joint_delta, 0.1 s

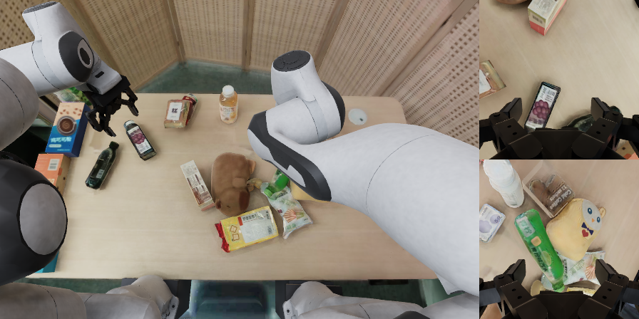R joints 7 -5 8 -138 -13 122 35, 427 -183 206, -13 -25 -96, -83 -50 24, 85. L joints 0 9 14 -118 -9 110 92, 490 335 217, -26 -17 -95, -85 51 14, 85. Camera 122 -16 900, 36 1 -93, 3 -100 1

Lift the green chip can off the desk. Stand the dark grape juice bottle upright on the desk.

R518645515592409497458500 L539720488728470390641500
